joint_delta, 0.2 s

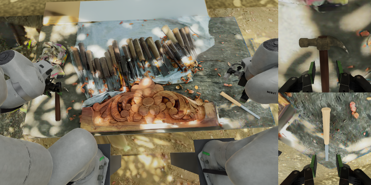R joints 27 -23 -54 -165 -51 132 -32, 262 -456 99, -19 -23 -96, 77 -63 -1, 45. L joints 41 5 -11 -158 2 160 20, 338 491 48, -1 -1 -100, 15 -99 1, 48. Camera 28 67 862, 34 -2 -94, -5 -100 0

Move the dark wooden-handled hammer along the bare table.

R500500500500500500500499 L492546514513543536465499
